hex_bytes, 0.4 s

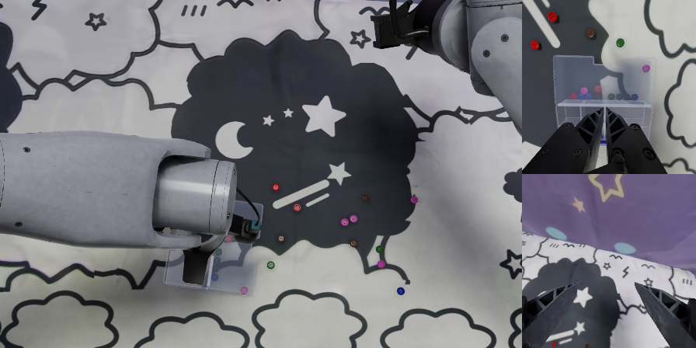R 200 655 399, -9 83 55, 98 -2 18, 78. L -70 844 156, 1 100 0, -11 0 -99, 2. Camera 865, 1 96 29, 100 -1 0

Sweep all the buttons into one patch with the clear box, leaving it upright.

80080080080080080000090B7F87FD7FE7FC7F6FFF
